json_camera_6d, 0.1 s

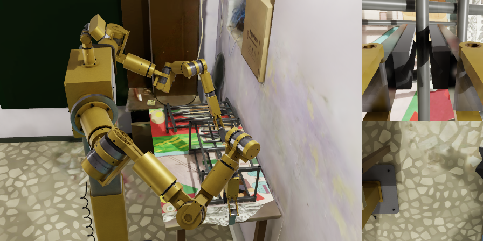R 181 357 1528, 2 81 58, 11 58 -81, 91. L 205 88 1968, 28 93 23, 11 20 -97, 11. Camera 1426, 0 -83 -56
{"right": {"position": [0.181, 0.357, 1.528], "rotation": [0.993, -0.085, 0.077, 0.112, 0.578, -0.808], "gripper": 0.091}, "left": {"position": [0.205, 0.088, 1.968], "rotation": [0.952, -0.301, 0.049, 0.113, 0.202, -0.973], "gripper": 0.011}}

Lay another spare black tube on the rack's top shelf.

{"right": {"position": [0.181, 0.357, 1.528], "rotation": [0.993, -0.084, 0.077, 0.111, 0.578, -0.809], "gripper": 0.091}, "left": {"position": [0.205, 0.092, 1.966], "rotation": [0.952, -0.303, 0.049, 0.115, 0.202, -0.973], "gripper": 0.000}}
